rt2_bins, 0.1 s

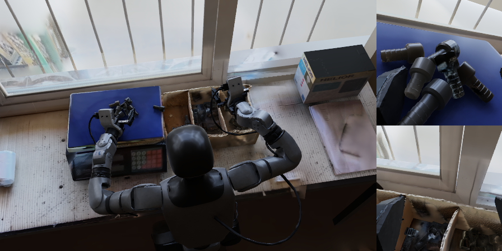R 368 -186 238, 94 15 -31, 15 -99 -2, 80. L 404 178 144, 89 -43 -17, -36 -87 35, 80. Camera -373 104 1319, 49 -11 -86, -21 -98 0

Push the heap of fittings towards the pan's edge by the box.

0 128 128 128 128 128 128 0 126 119 128 128 128 126 0
